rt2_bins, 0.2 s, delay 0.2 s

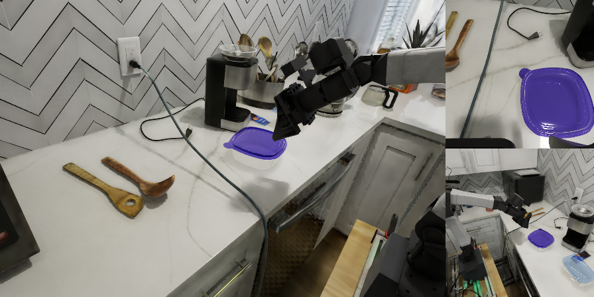R 384 -34 162, 74 10 -67, 13 -99 0, 74. Camera 146 544 482, 50 -68 -54, -78 -63 7

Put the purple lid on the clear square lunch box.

1 128 128 128 128 128 128 0
